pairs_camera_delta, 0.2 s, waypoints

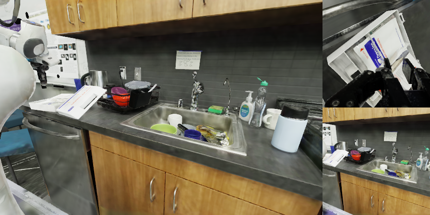R -698 -132 811, -37 72 59, -57 -67 46, 26. Camera 280, 2 -96 -29

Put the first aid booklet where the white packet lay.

position x=-3 y=-10 z=+19 rotation rx=-2.8 ry=+8.6 rz=-1.1 grip=-1
